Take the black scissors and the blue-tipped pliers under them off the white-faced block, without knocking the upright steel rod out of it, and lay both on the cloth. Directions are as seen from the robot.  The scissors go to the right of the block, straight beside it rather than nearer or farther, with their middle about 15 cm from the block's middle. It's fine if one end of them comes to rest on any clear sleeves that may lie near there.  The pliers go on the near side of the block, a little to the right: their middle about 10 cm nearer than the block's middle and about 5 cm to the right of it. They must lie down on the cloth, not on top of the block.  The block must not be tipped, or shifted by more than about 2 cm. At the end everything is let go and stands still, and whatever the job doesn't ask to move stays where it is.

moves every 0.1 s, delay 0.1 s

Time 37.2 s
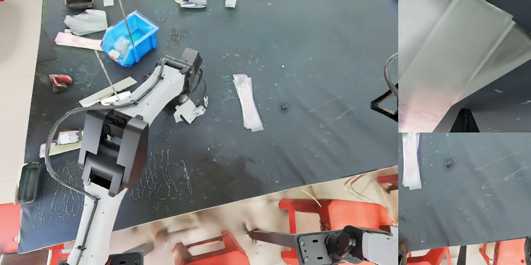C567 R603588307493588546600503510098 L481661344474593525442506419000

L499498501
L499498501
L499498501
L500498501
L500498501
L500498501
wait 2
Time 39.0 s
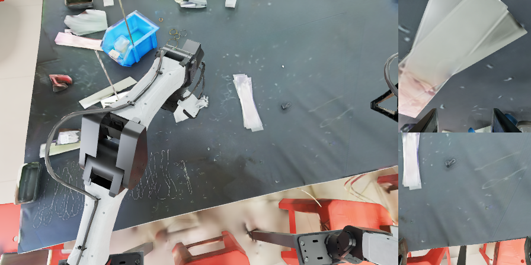C567 R603588307493588546600503510098 L480653342472594520459508409044

L480471489504472499500
L477470491505471499500
L475472491505471499500
L475475488504472499500
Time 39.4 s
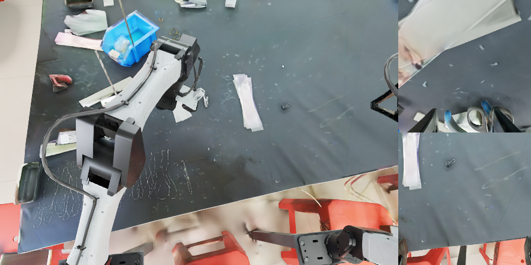C567 R603588307493588546600503510098 L477648340469594515484510402044

L473474487504472499500
L473471487504472499500
L480473491504480499500
L488475494504488499500
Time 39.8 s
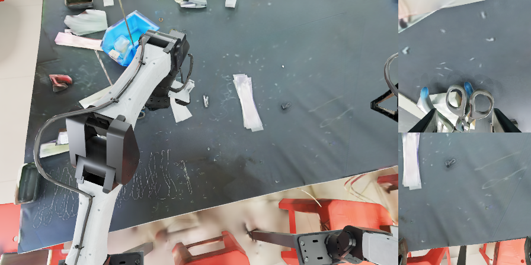C567 R603588307493588546600503510098 L470645337466594508510511401044

L495481494503494500500
L498482496503497500500
L498482497503498500500
L498482498503499499500
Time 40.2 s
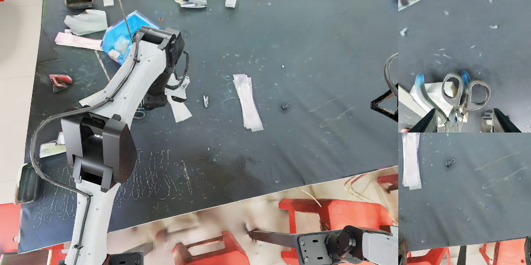C567 R603588307493588546600503510098 L468644336466594505517512402044

L499483498503499499500
L499487499
L500495499
L500503499
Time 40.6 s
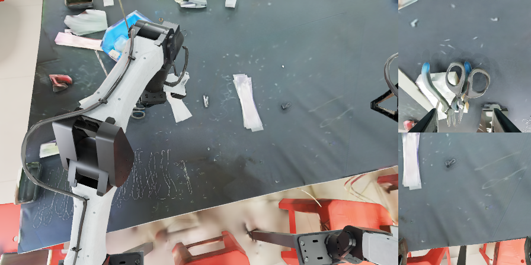C567 R603588307493588546600503510098 L467639336467594509518515403044

L500506499
L500506500
L500506500
L500505500
L500505500
L500505500
L500505500
L500505500
L494512498496503496507
L489519497493506493507
L490516498494506493500
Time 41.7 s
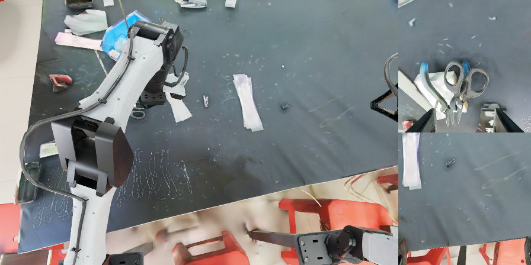C567 R603588307493588546600503510098 L467641335467594506517512402048

L490508503497507491500
L495504505498508490500
L496505503498509490500
L497503502498508491500
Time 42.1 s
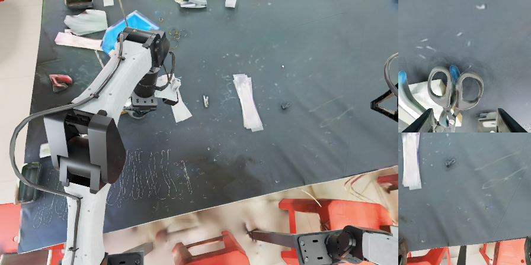C567 R603588307493588546600503510098 L462647334474596499514503401050

L497502502499507492500
L498499503500507492500
L498500503500507492500
L498499502499506493500
